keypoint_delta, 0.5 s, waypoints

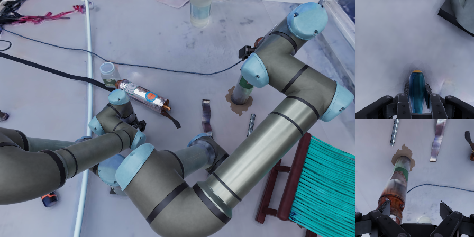R 289 533 539, 3 86 52, -100 3 2, 88. L -213 959 404, 9 99 -14, -86 0 -51, 28. Camera 979, 0 88 47, 100 0 0

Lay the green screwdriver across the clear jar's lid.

L500481500525499515476499486
